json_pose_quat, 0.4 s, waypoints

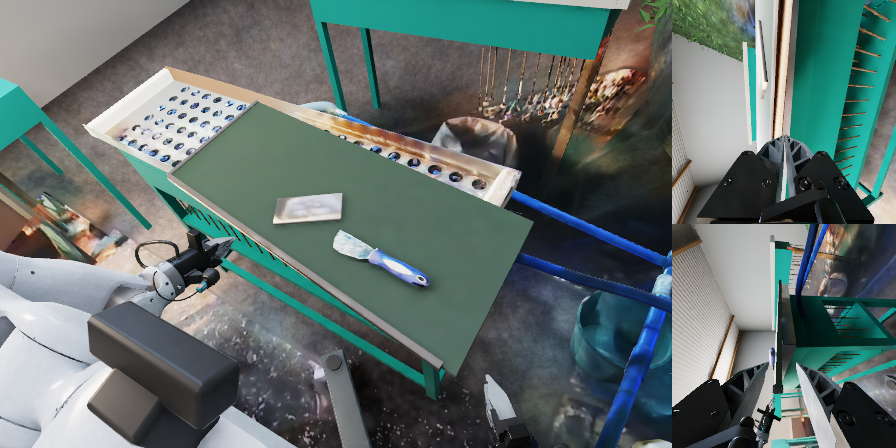R 269 -180 55, 80 59 -12, -10 -6 -99, 33. L 338 413 61, 93 -5 -37, -37 0 -93, 0. Camera 66 -187 744, 45 44 -78, 47 -85 -21
{"right": {"position": [0.269, -0.180, 0.055], "rotation": [0.596, -0.666, 0.340, -0.293], "gripper": 0.033}, "left": {"position": [0.338, 0.413, 0.061], "rotation": [0.382, -0.575, 0.596, -0.410], "gripper": 0.000}}

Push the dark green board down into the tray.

{"right": {"position": [0.231, -0.129, 0.055], "rotation": [0.535, -0.719, 0.359, -0.261], "gripper": 0.000}, "left": {"position": [0.361, 0.533, 0.063], "rotation": [0.387, -0.571, 0.599, -0.405]}}
